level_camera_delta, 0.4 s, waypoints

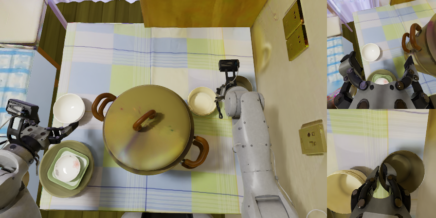R 234 818 318, 3 83 55, 100 -3 0, 9. L -340 626 153, 23 57 78, 96 -1 -28, 121. Camera 853, -2 96 27, 100 3 0

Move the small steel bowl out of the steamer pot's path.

R501477501500500500491
